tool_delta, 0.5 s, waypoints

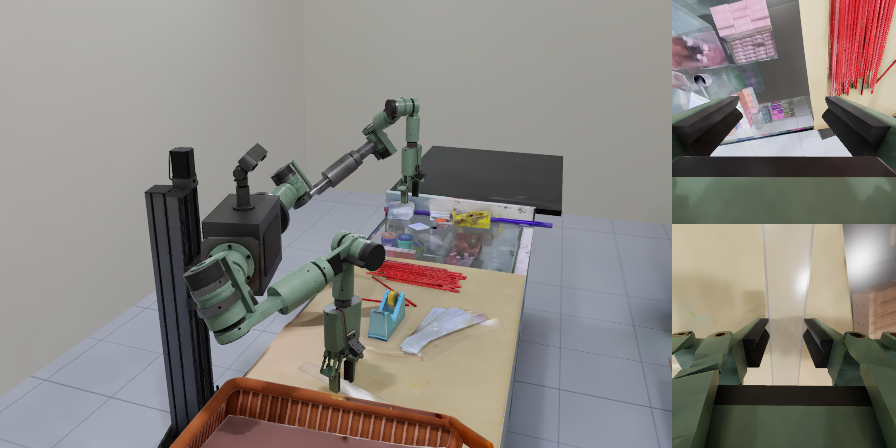R 14 788 1128, -1 100 0, -65 -1 -76, 37. L 262 640 1996, 0 100 -1, -53 0 -85, 75. Base. Head 0 41. Camera 835, 0 34 94, 100 0 0

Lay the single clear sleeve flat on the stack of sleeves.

R541378483500500443494 L500500500500500500500 B500500500 E500500
